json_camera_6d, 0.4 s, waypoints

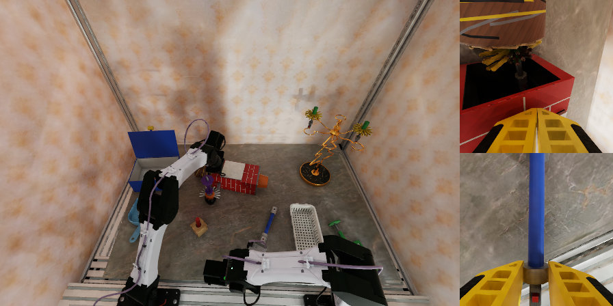R 67 406 673, 20 45 87, 88 30 -36, 22. L -50 60 942, 19 27 95, 18 -96 23, 0. Camera 823, -1 -69 -72
{"right": {"position": [0.067, 0.406, 0.673], "rotation": [0.422, -0.842, 0.336, 0.883, 0.298, -0.362], "gripper": 0.022}, "left": {"position": [-0.050, 0.060, 0.942], "rotation": [-0.966, -0.125, 0.224, 0.178, -0.956, 0.235], "gripper": 0.000}}

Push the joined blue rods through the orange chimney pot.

{"right": {"position": [0.079, 0.407, 0.703], "rotation": [0.392, -0.900, 0.191, 0.885, 0.313, -0.345], "gripper": 0.008}, "left": {"position": [-0.049, 0.088, 0.953], "rotation": [-0.965, -0.132, 0.228, 0.202, -0.927, 0.315], "gripper": 0.000}}
